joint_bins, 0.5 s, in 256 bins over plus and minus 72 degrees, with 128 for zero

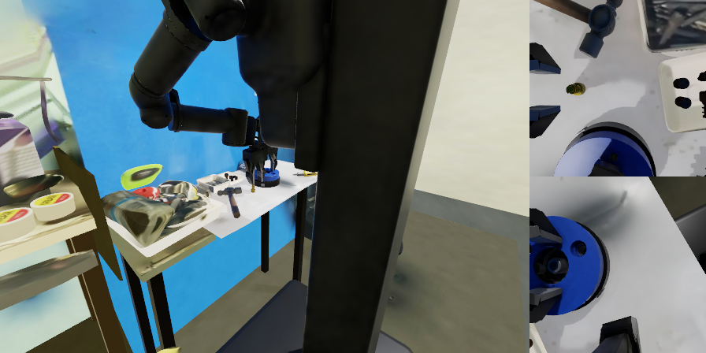R joints 85 -128 -34 -130 23 22 46, 241 -207 62, 0 0 -100, 43 90 0, 50. L joints -57 11 -107 -106 138 -7 80, 196 -92 60, -1 -2 -100, -13 -99 2, 35. Camera -402 537 393, 62 -70 -35, -75 -66 0

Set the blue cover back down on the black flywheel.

128 128 128 128 128 128 128 20 126 127 125 131 129 127 125 85
